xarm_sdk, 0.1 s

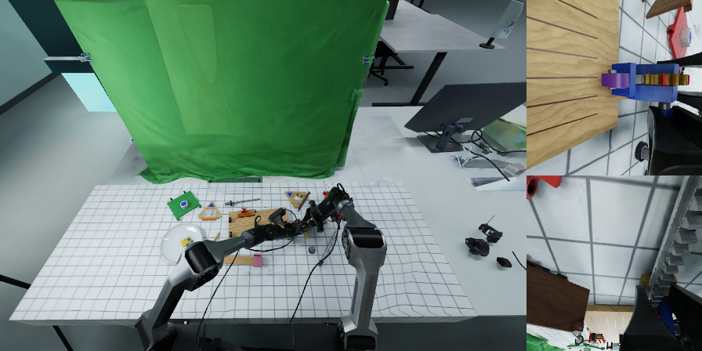R 412 -217 32, -3 42 -91, -99 -13 -3, 28. L 368 -175 51, 37 -66 -65, 9 -67 74, 15. Camera -58 -43 899, 65 2 -76, 2 -100 -1
right.set_servo_cartesian([412.0, -216.7, 31.7, -177.8, 25.0, -81.4])
right.set_gripper_position(240)
left.set_servo_cartesian([368.2, -174.8, 50.8, 131.4, -10.7, 19.7])
left.set_gripper_position(132)

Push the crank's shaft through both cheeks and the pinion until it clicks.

right.set_servo_cartesian([407.9, -216.8, 25.7, -179.7, 24.8, -81.8])
right.set_gripper_position(236)
left.set_gripper_position(0)
